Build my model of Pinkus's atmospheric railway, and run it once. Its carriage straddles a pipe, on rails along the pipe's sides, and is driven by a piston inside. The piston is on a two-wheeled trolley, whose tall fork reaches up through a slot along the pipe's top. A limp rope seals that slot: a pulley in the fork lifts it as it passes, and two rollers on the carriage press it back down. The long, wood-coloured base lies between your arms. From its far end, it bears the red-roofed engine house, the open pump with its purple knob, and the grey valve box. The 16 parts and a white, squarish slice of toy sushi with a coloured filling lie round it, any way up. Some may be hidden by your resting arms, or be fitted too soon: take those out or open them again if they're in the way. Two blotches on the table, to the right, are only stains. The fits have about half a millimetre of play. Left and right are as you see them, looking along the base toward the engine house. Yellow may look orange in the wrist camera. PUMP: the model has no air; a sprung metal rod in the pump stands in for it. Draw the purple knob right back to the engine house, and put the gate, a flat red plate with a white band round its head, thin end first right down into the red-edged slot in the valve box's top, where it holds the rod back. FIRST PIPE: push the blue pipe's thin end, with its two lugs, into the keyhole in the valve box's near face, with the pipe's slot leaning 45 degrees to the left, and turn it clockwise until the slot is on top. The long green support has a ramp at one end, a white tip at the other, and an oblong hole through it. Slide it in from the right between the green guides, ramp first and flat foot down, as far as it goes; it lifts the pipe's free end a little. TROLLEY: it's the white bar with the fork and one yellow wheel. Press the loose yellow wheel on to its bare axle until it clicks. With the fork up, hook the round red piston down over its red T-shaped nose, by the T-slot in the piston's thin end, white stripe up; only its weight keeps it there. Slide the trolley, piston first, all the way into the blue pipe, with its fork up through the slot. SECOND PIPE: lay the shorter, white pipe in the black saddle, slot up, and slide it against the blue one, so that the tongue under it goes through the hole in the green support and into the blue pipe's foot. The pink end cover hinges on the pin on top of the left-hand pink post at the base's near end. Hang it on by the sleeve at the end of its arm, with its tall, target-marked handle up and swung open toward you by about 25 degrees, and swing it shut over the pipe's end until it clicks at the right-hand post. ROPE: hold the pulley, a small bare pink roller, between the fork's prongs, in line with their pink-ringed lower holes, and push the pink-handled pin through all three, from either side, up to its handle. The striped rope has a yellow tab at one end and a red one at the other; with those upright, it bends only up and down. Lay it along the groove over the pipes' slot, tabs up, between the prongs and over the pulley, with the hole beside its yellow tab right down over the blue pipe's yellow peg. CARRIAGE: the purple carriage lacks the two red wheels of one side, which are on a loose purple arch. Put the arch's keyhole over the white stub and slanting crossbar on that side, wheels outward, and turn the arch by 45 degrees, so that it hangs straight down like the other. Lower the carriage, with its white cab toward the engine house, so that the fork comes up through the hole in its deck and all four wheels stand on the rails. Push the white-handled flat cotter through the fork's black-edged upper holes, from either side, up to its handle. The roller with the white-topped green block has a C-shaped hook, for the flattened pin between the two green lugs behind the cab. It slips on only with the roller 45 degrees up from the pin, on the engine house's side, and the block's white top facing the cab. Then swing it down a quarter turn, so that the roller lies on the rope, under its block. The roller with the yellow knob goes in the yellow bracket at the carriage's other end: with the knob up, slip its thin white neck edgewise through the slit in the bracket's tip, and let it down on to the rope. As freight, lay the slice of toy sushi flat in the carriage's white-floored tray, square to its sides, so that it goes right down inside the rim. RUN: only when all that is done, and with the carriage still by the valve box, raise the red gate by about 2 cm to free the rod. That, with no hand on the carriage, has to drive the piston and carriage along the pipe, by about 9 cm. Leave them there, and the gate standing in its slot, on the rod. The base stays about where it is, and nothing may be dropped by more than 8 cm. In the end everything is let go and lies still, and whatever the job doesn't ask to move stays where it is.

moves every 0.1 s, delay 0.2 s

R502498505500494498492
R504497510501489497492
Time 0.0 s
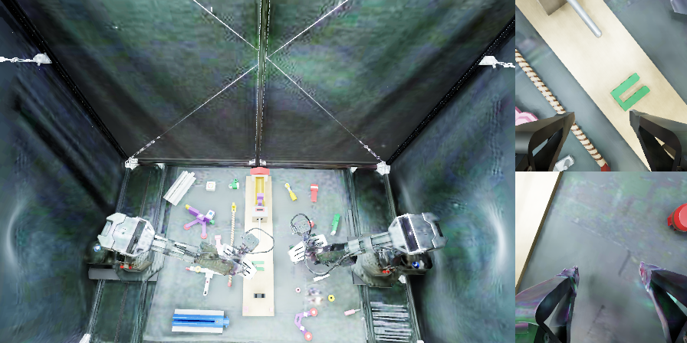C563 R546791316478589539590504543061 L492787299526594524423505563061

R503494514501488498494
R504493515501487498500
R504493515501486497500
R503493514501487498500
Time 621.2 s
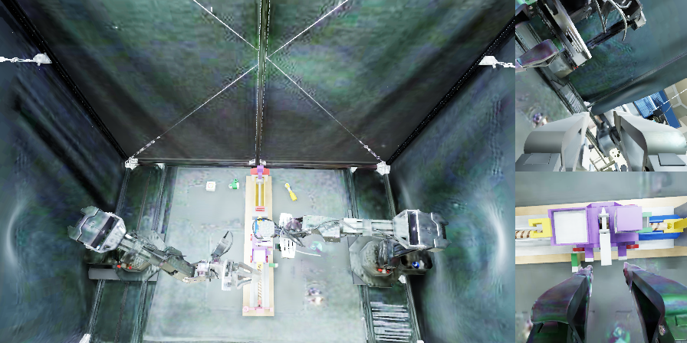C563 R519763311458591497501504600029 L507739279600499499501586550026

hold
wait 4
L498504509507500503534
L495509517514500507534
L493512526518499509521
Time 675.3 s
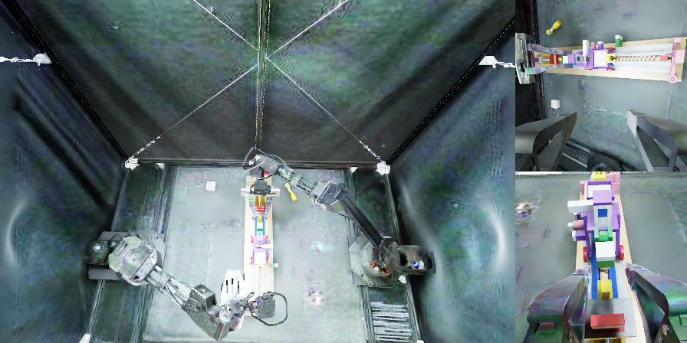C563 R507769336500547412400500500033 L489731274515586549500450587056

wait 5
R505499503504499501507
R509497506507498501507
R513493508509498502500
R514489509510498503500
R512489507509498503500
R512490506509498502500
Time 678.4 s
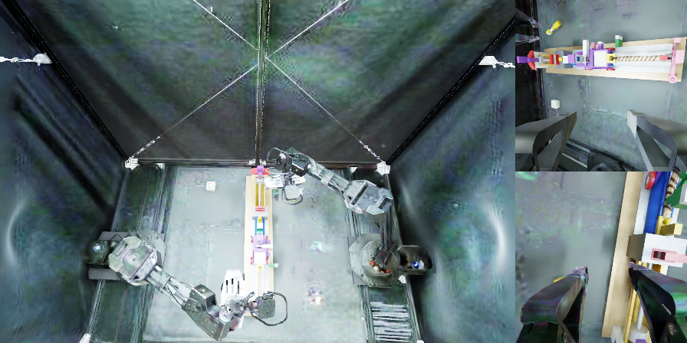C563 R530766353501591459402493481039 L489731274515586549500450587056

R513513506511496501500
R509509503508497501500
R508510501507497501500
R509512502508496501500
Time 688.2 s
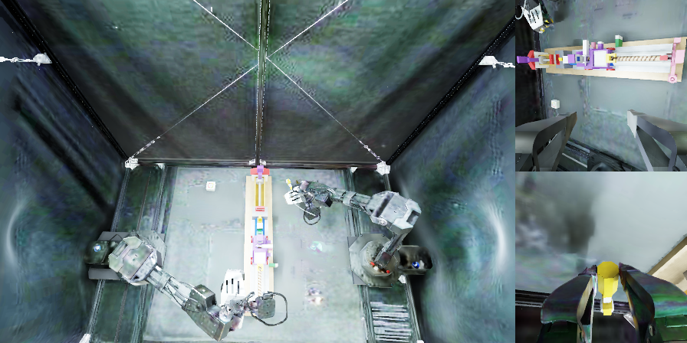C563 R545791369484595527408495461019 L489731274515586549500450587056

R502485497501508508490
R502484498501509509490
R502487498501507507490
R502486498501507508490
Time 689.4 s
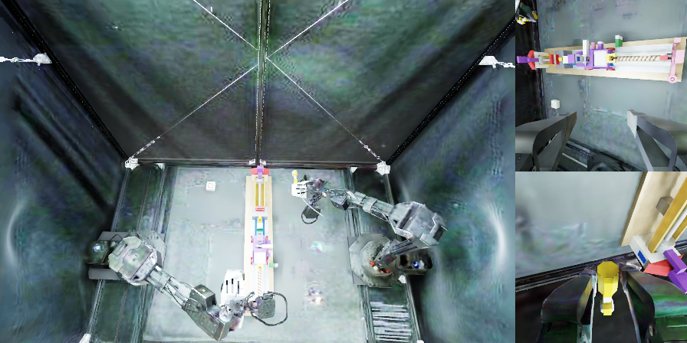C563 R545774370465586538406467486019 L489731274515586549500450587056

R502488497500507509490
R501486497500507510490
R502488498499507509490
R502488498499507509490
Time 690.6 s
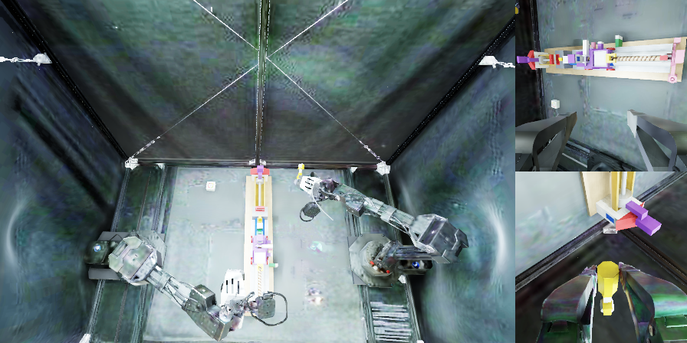C563 R544758369448570548422438506019 L489731274515586549500450587056

R497490490498504510490
R495490488498503510490
R493490486497502510490
R495494490498501507490
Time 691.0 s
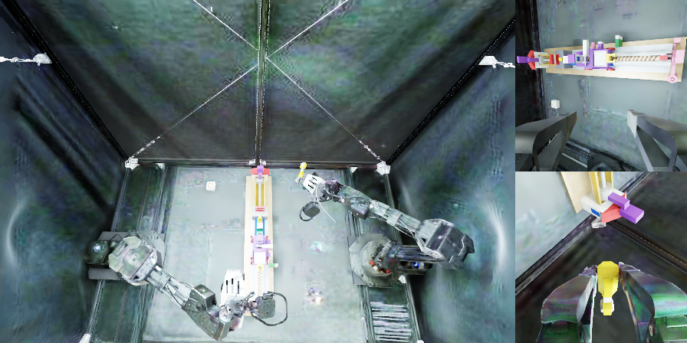C563 R544752368443564551430429512019 L489731274515586549500450587056

R495498488497501507490
R494500485495501508490
R492498482494501509490
R492499481494501509490
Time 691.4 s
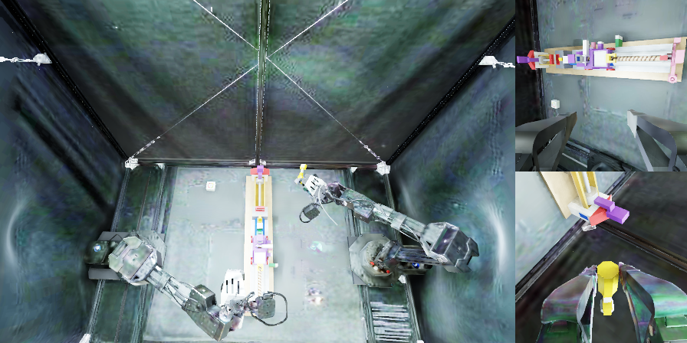C563 R543749365438560552438423514019 L489731274515586549500450587056

R492499483495501508490
R492501483495500507490
R492502483495500506490
R492503481493500507490
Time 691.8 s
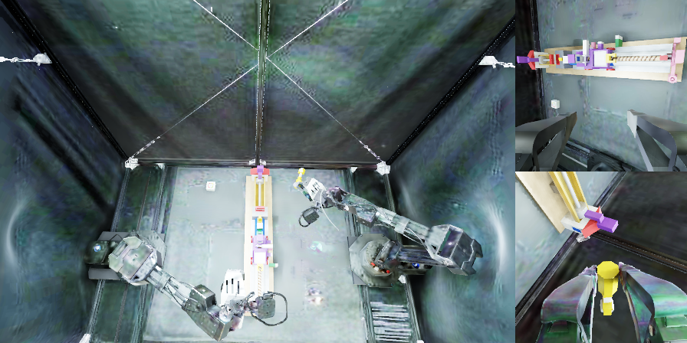C563 R540747360433555550446418519019 L489731274515586549500450587056

R492503480493500507490
R492503481493500507490
R494504487495500505490
R494505486495500505490
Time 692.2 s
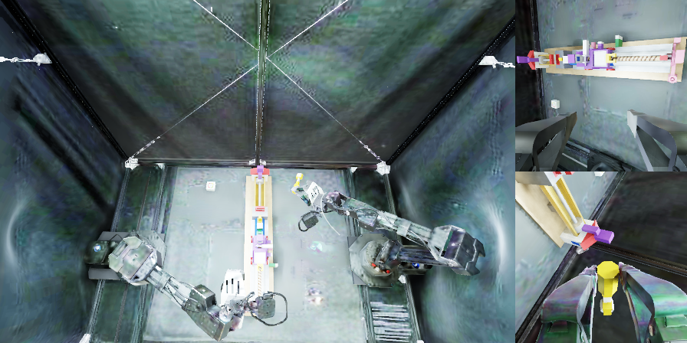C563 R538746355429553547453415524019 L489731274515586549500450587056

R494505484494500506490
R493505481493500506490
R492504480493499506490
R492504481493499506490
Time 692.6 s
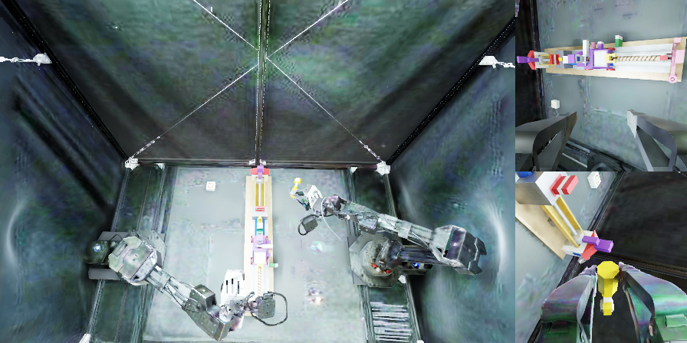C563 R536746351425550544459413529019 L489731274515586549500450587056

R494504486494500504490
R494505486494500504490
R494505484493500505490
R493505481492500505490
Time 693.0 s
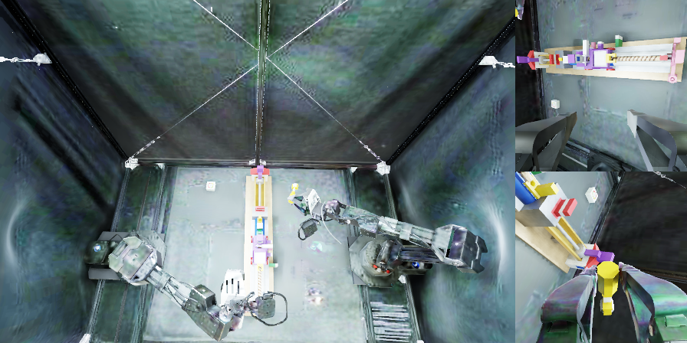C563 R534746346422548541465413534019 L489731274515586549500450587056

R492504480492499506490
R492505480491500506490
R494504486494500504490
R495505487493500503490
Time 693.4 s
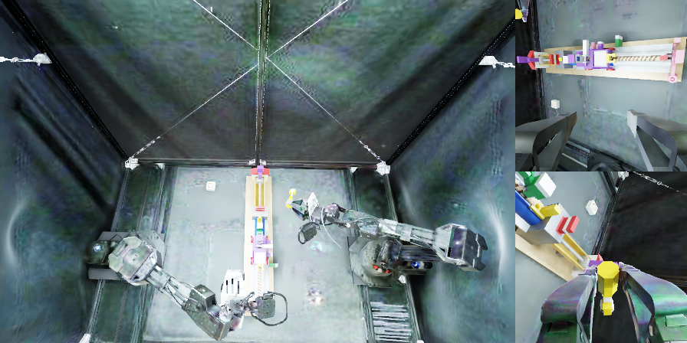C563 R532746341419545537470413540019 L489731274515586549500450587056

R494505485493500504490
R493505481491499505490
R493505480491499505490
R493505481491499504490
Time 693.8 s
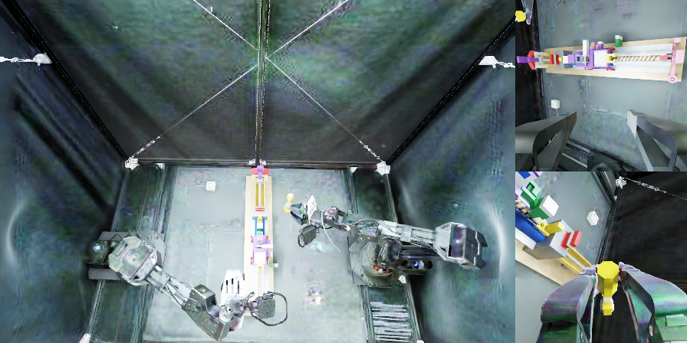C563 R530746336416543534475415546019 L489731274515586549500450587056

R495505486494499503490
R495506486493499502490
R494507485492500503490
R493506481492499503490
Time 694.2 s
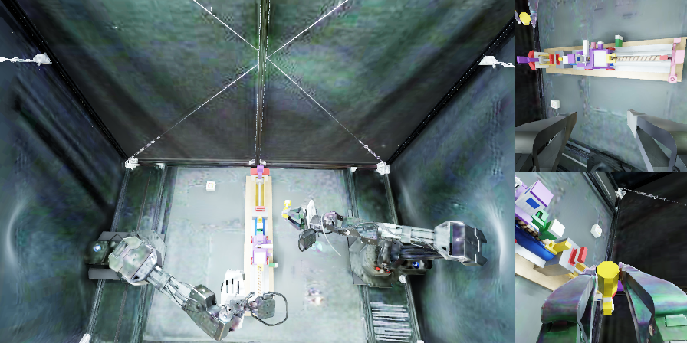C563 R528745331413540530479417552019 L489731274515586549500450587056

R493506480491499504490
R493507481491499503490
R495507487493499502490
R495507486493499502490
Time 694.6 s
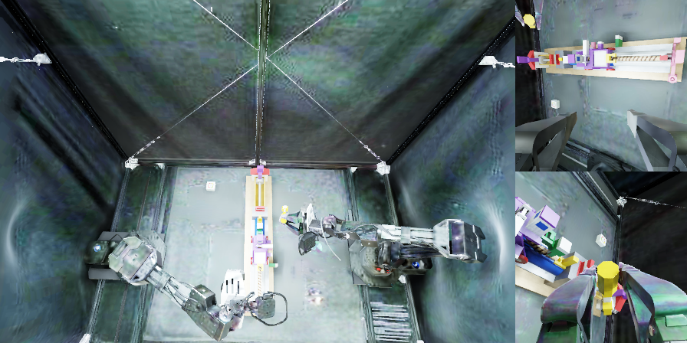C563 R525745326411538526484421559019 L489731274515586549500450587056

R495507485493499502490
R493507481492499502490
R493507480491499502490
R493506481490499503490
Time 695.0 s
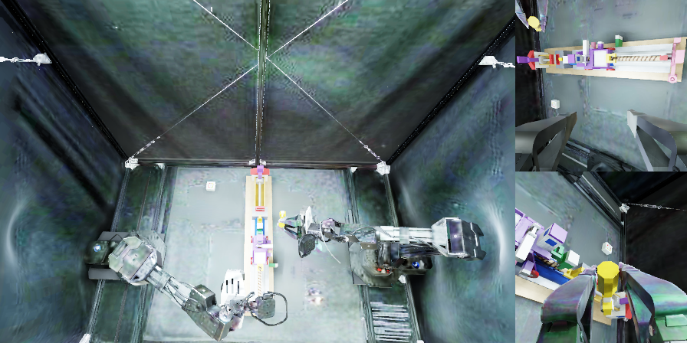C563 R524745322410536523486425565019 L489731274515586549500450587056

R495505487493499502490
R495505487494499502490
R494506485493499502490
R493505481491499502490
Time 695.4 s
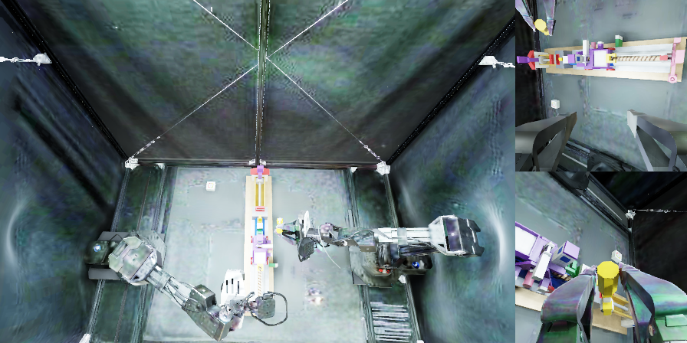C563 R521745317408534519488431571019 L489731274515586549500450587056

R493505480491499502490
R493505481491499502490
R494503486493499502490
R494502486493500502490
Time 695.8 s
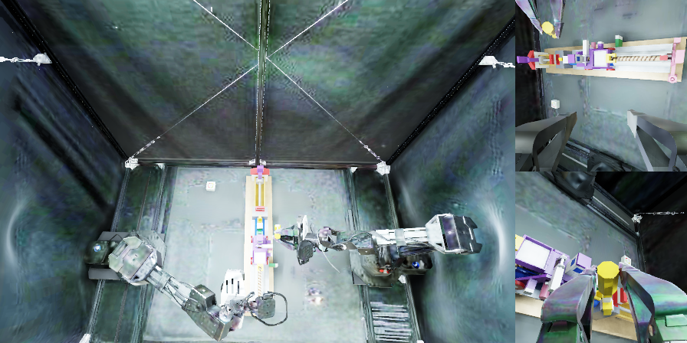C563 R520746312407533515490437577019 L489731274515586549500450587056

R493501485493500503490
R491501481491499503490
R491500481491499503490
R491499481491499503490
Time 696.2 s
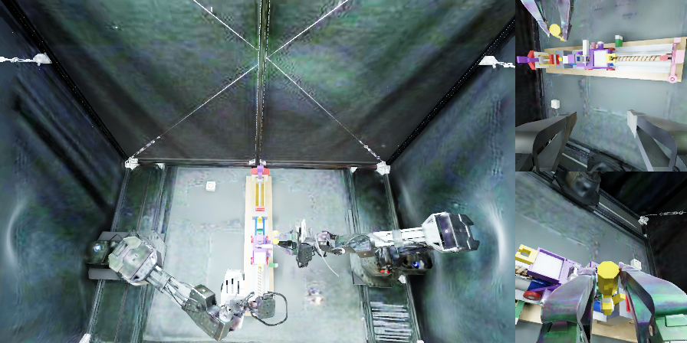C563 R518747308406532512491443582019 L489731274515586549500450587056

R492499485493499503490
R492498485493499503490
R491498484493499503490
R491499481492499503490
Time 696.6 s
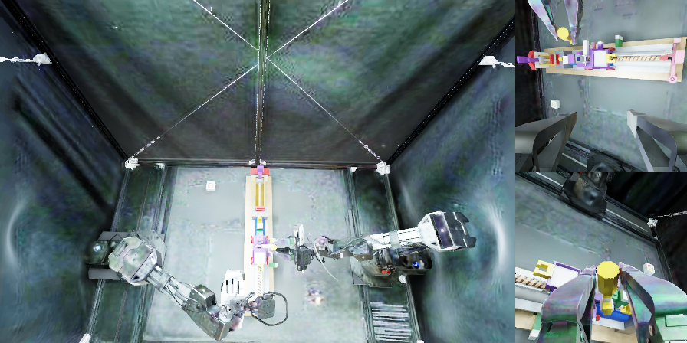C563 R516747303405531509492450586019 L489731274515586549500450587056

R491499480491499503490
R490498480490499503490
R492498485493499502490
R492498485493499502490
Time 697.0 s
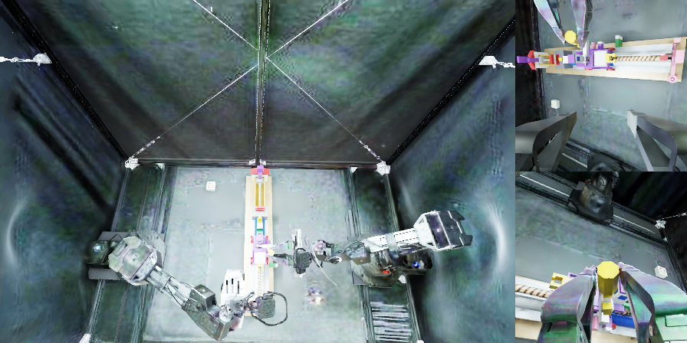C563 R514747298404529506493458591019 L489731274515586549500450587056

R492498483492500503490
R491498481491500503490
R491498480491499503490
R491499480491499503490
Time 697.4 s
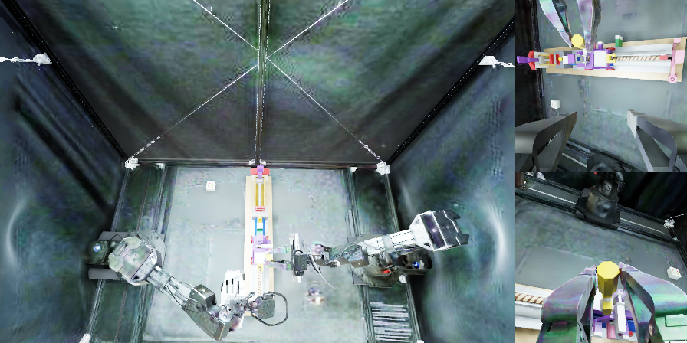C563 R512747294404527504494466594019 L489731274515586549500450587056

R493498485494499502490
R493499484494499502490
R493501483492500502490
R492502482491500502490
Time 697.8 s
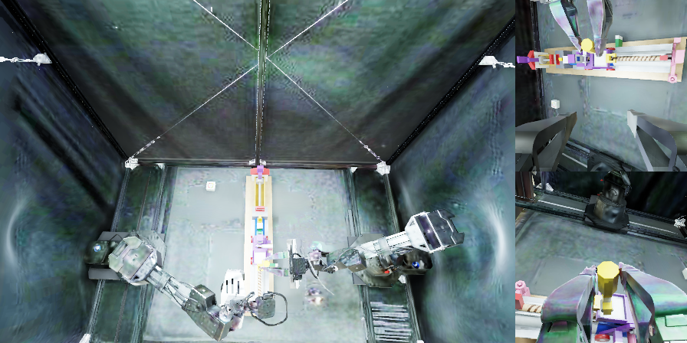C563 R510747289403525501494474596019 L489731274515586549500450587056

R493501482492500502490
R493501484493500502490
R493501485493500502490
R495500488495500501490
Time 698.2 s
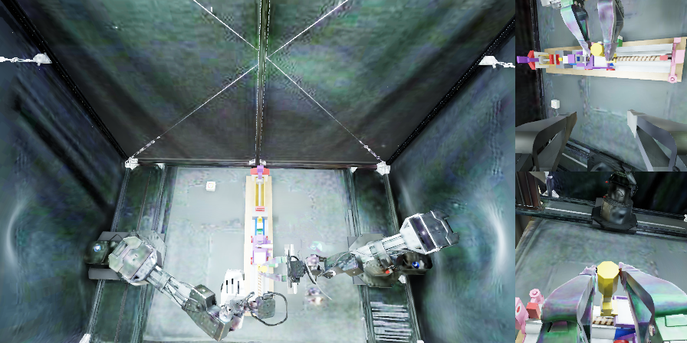C563 R508748285403524500495483598019 L489731274515586549500450587056

R497503491496500500490
R498505493496500500490
R498506494496501500490
R498506494497501500490
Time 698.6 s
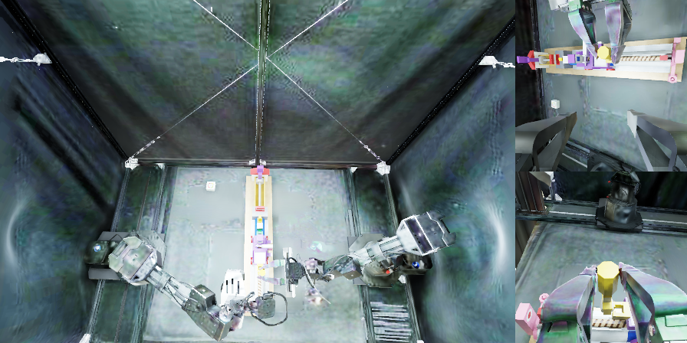C563 R507750282403524499496489599019 L489731274515586549500450587056

R498506494497500500490
R499506494497500500490
R499505495497500500490
R499505495
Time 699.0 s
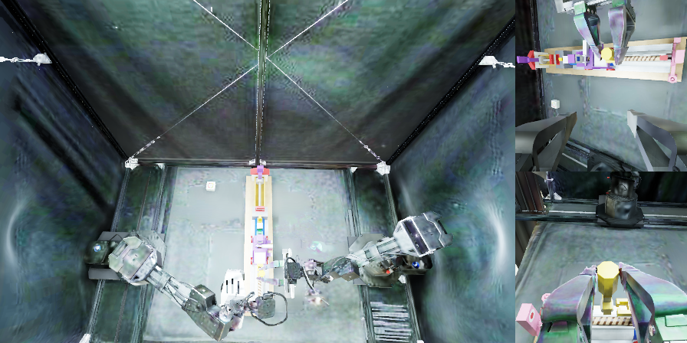C563 R506752282403525500498493600019 L489731274515586549500450587056

R499506495497500500490
R500506494497500500490
R500506494498500500490
R500506494498500499490
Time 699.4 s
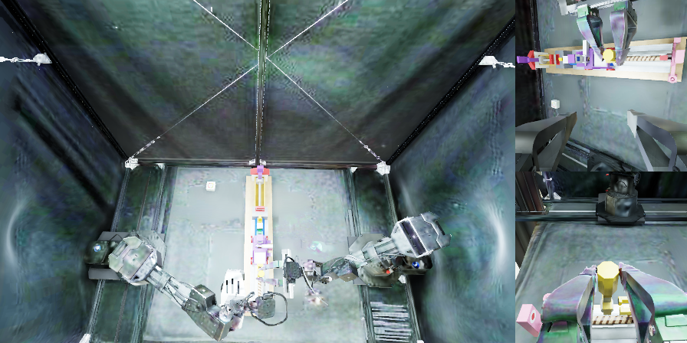C563 R506754282403525501499496600019 L489731274515586549500450587056

R500507494498500499490
R500506494497501500490
R500505494497501500490
R500504495
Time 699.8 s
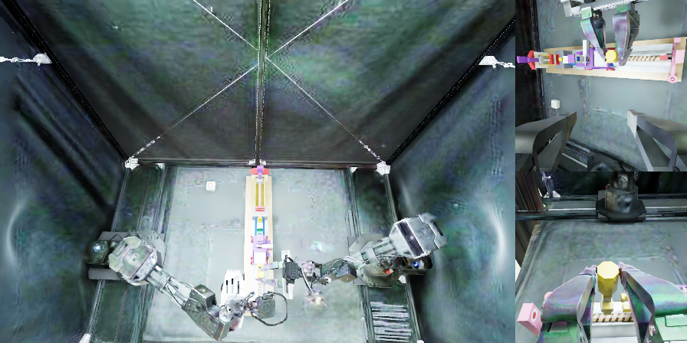C563 R506755281403526501501498600019 L489731274515586549500450587056

R500503495
R500501496
R500500495
R500501495
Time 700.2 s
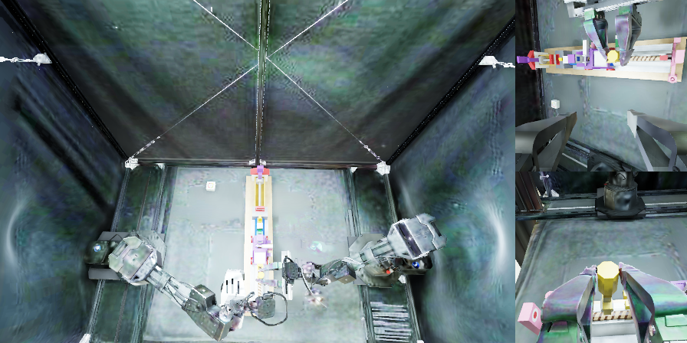C563 R506757281404527502502500600019 L489731274515586549500450587056

R500499495
R500500496
hold
hold
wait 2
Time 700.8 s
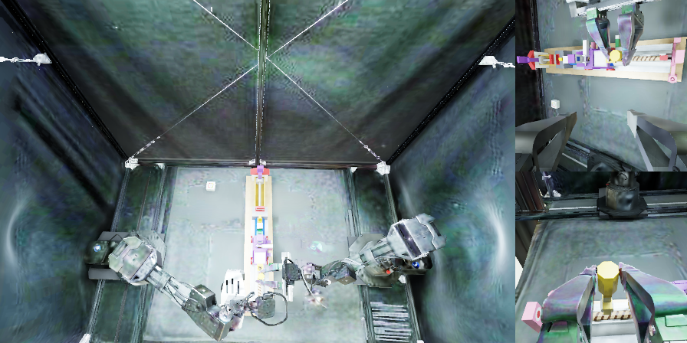C563 R506757280404526501501500600019 L489731274515586549500450587056

R499500502
R499502503
R499502506501500499490
R499502508
R499503509
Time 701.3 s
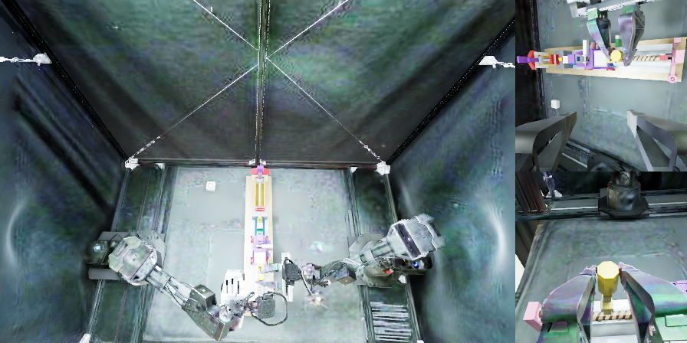C563 R506757280404526501501500600019 L489731274515586549500450587056

R500503509
R500505508
R501506508501500498490
R501506509
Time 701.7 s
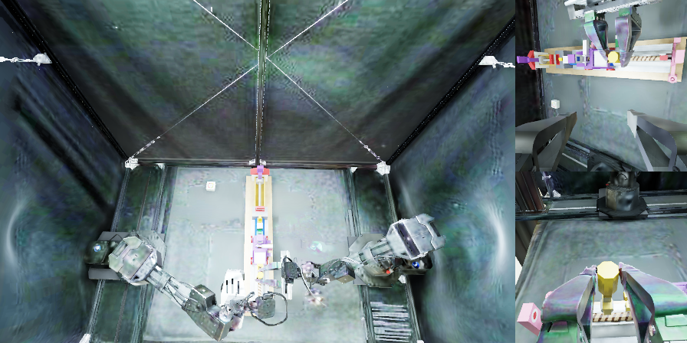C563 R505757281403526501501500600019 L489731274515586549500450587056

R501505508
R502505505
R503505504
R502505503
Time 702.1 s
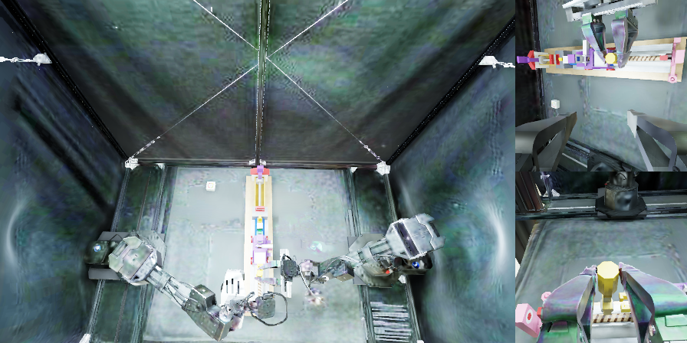C563 R505757283404527500500500600019 L489731274515586549500450587056

R502505503
R502505504
R502504503
R502504503
R502502501
R501502500
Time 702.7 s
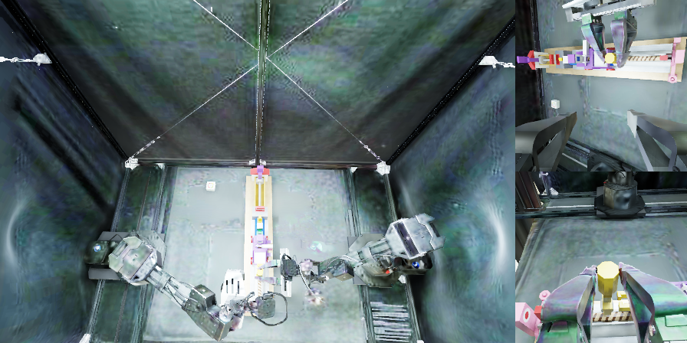C563 R505758283404527501501499600019 L489731274515586549500450587056

R501500500
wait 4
R500499502
R501499504
R501499504500499500490
R500498503
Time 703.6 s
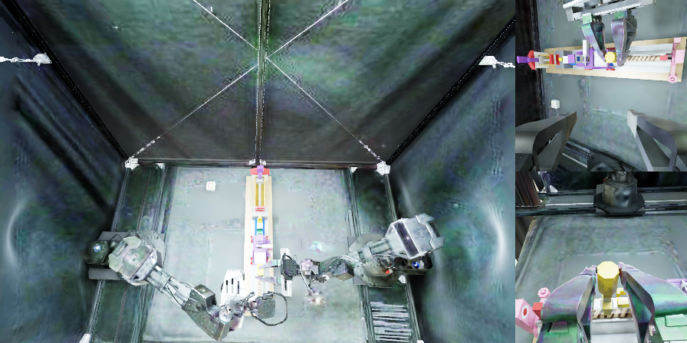C563 R505759284404528501500499600019 L489731274515586549500450587056

R500497503
R500498503
R500498503
R499498502
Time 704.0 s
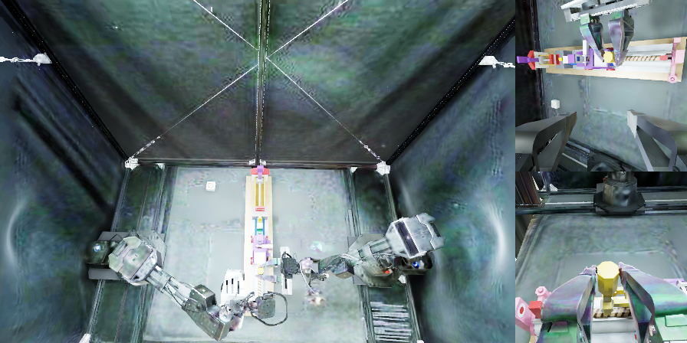C563 R506759285404528500500499600019 L489731274515586549500450587056

R499497501
R499498501
R499498501
R500497501
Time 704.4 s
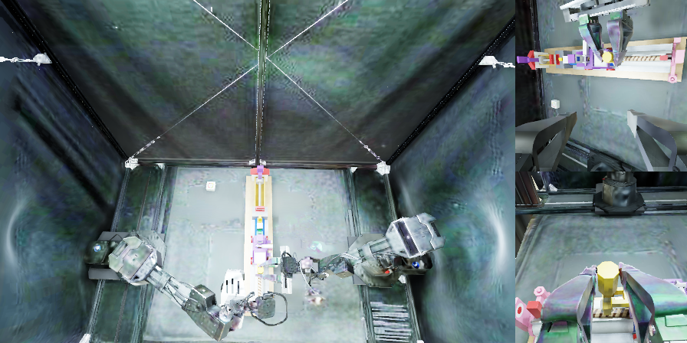C563 R505759285404529500499498600019 L489731274515586549500450587056

R501498501
hold
R502500501
hold
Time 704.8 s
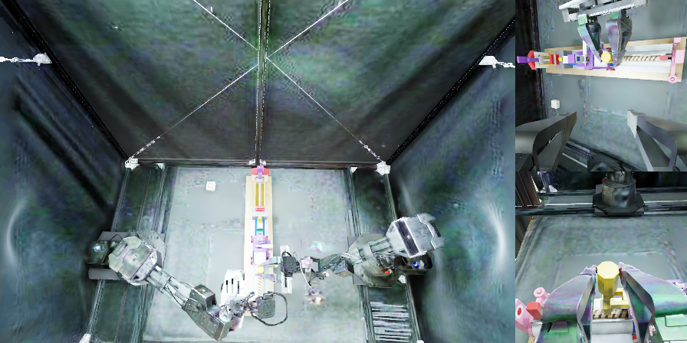C563 R505759286404528500500499600019 L489731274515586549500450587056

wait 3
R499499501
hold
R499500502
hold
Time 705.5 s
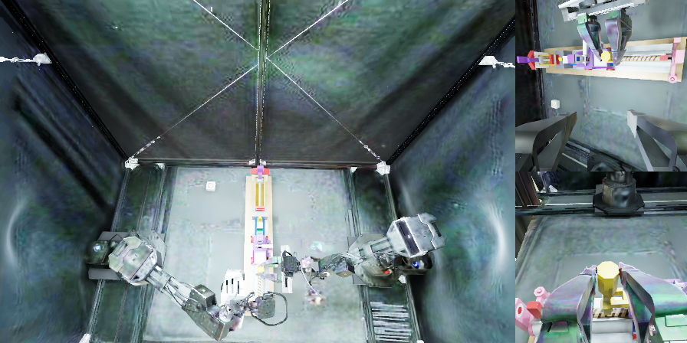C563 R506759286404528500500499600019 L489731274515586549500450587056

hold
hold
hold
hold
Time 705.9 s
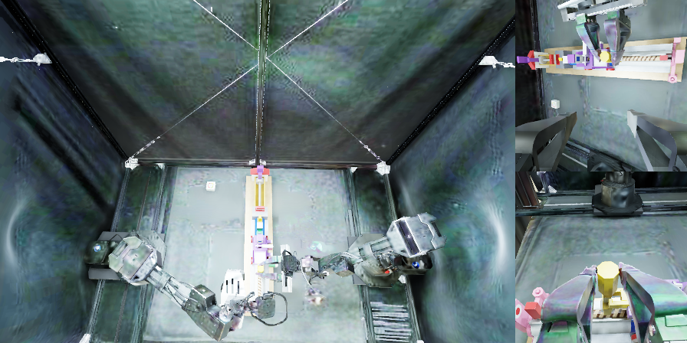C563 R506759286404528500500499600019 L489731274515586549500450587056

hold
R500500502
R499500504
R499500505
R500500504
R501501504
R501501504500499500490
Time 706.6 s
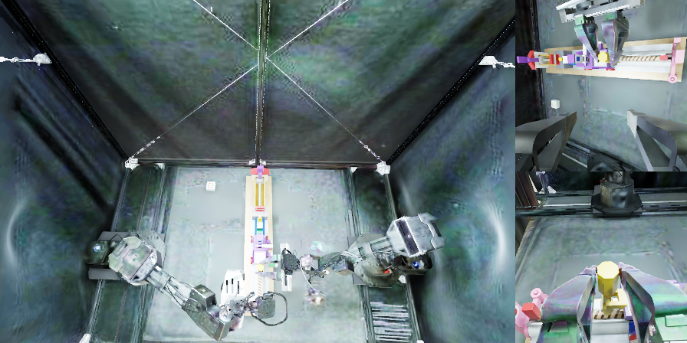C563 R505758287404528500500499600019 L489731274515586549500450587056

R501501505
R501500505
R501500504500499500490
hold
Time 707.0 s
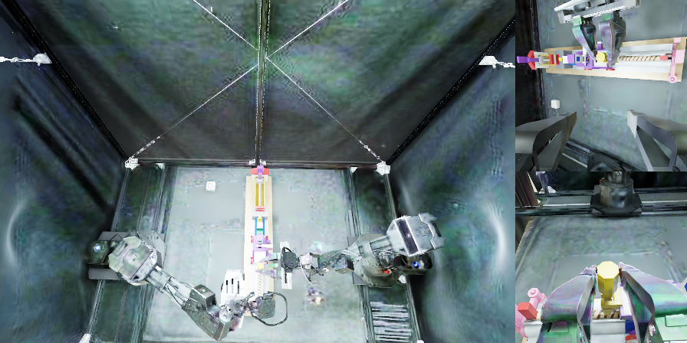C563 R505759289404528499499499600019 L489731274515586549500450587056

hold
hold
hold
hold
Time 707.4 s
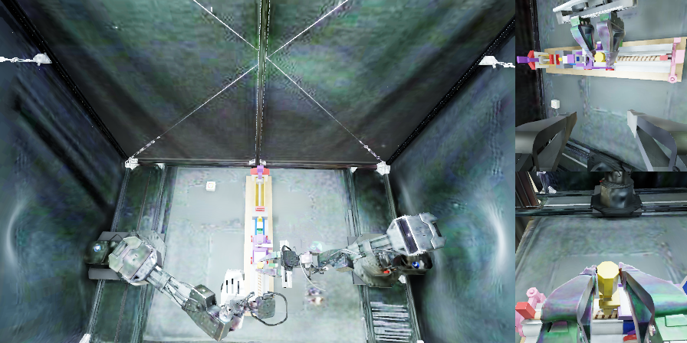C563 R505759290404528498498500600019 L489731274515586549500450587056

R500500502
R500500504
R500500505
R500502505
R500504502
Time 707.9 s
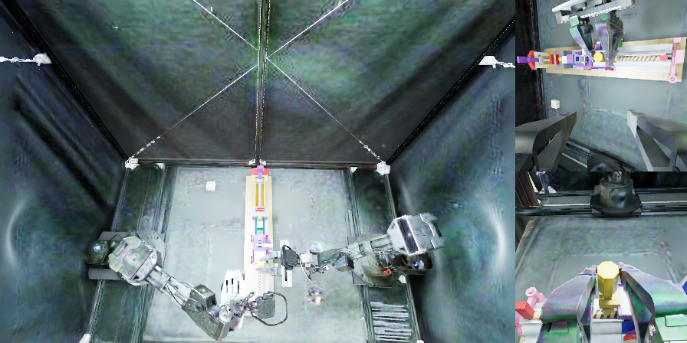C563 R506759290404528498498500600019 L489731274515586549500450587056

R500506501
R500508500
R500508500
R500509500
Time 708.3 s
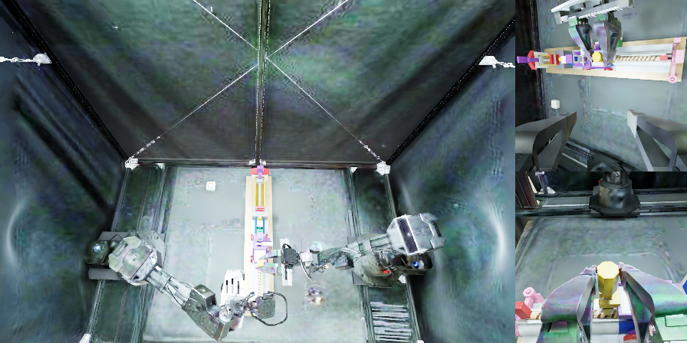C563 R506759291404527498498500600019 L489731274515586549500450587056

R499509499
R499509499
R500507499
R500505499
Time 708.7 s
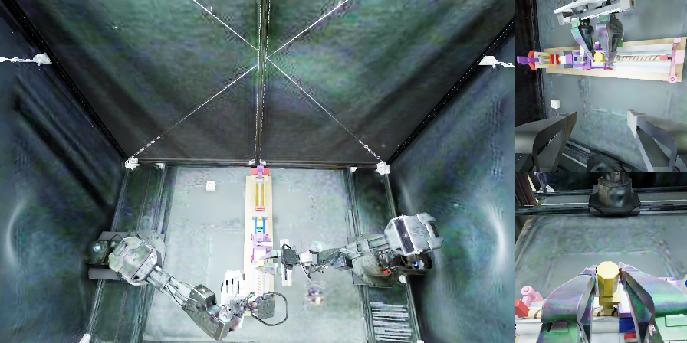C563 R506761291404527499498500600019 L489731274515586549500450587056

R500504499
R500504499
R500505499
R500503499
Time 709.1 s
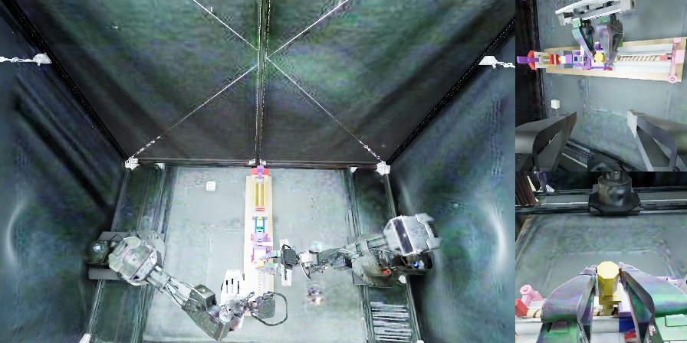C563 R506761291404527499498500600019 L489731274515586549500450587056

hold
hold
hold
R500500500500500500520
